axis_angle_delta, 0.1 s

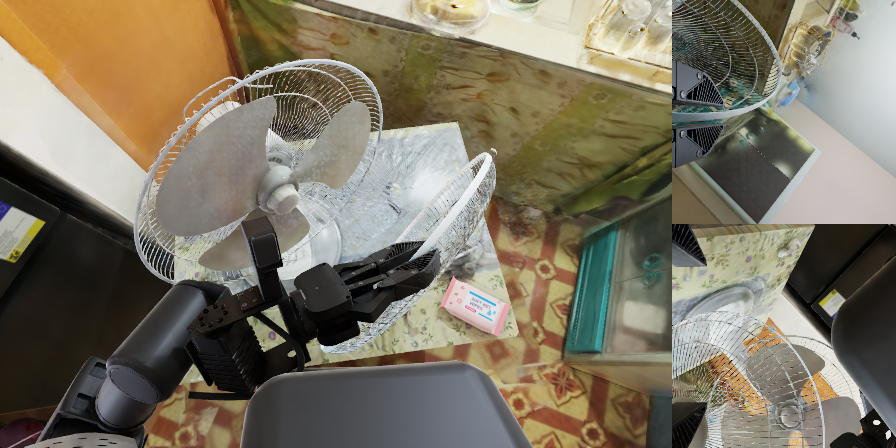R 79 -129 246, 60 78 -16, 59 -30 75, 108. L 264 -85 468, 45 -89 -9, -67 -40 63, 18. Camera 143 21 898, 35 1 -94, 2 -100 0

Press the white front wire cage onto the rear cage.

right position: 1.0 0.5 0.4; rotation: 0.21 -0.88 -0.43 2.2
left position: -0.4 1.4 0.4; rotation: -0.81 0.56 0.18 2.5; gripper: 0.0
